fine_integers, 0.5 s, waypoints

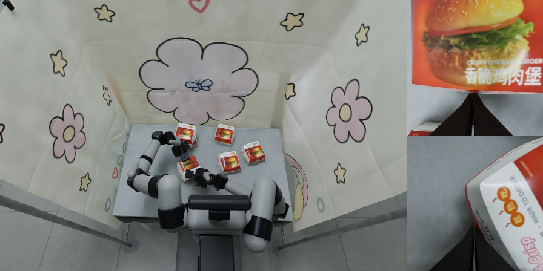R 279 104 53, 12 58 -81, 99 -4 12, 1. L 415 159 71, -24 -28 -93, -43 89 -15, 0. Camera -169 44 1326, 51 1 -86, 2 -100 0
27913,10371,5321,-19165,-19024,-7348,67,41451,15938,7104,5986,-27581,3202,0

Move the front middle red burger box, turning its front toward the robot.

27479,13827,5562,-19678,-18869,-8524,130,40205,15563,6182,3277,-28203,2054,148
